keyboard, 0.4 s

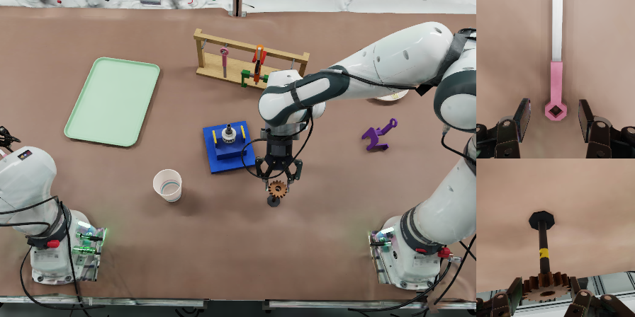R 139 986 381, 1 71 -71, 99 -9 -8, 57. L -762 1043 512, 1 100 -1, 62 0 79, 51. Camera 1100, 2 90 44, 100 -2 0

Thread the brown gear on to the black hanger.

R> x40 L> d1 f1
